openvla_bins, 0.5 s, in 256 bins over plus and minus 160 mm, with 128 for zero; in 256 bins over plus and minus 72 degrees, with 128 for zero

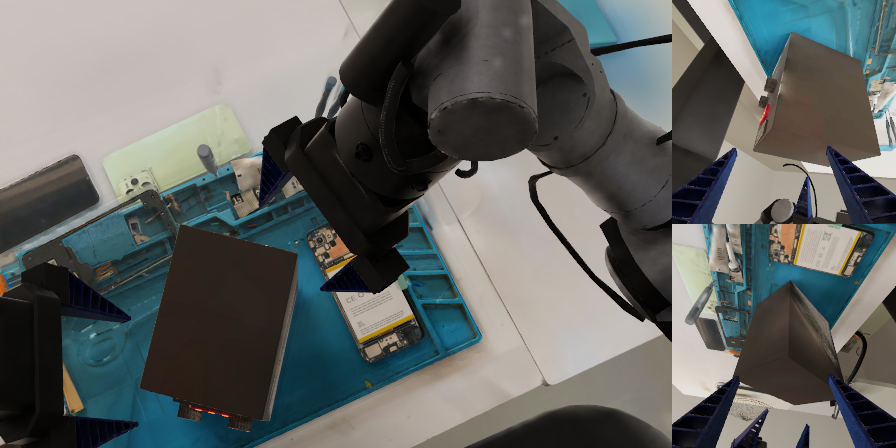R -32 15 786, -40 39 83, 59 80 -9, 91. L -183 125 760, 55 23 80, -15 -92 36, 90. Camera 993, 0 -24 -97

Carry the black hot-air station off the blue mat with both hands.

123 134 129 120 133 133 221 132 131 129 118 129 122 221
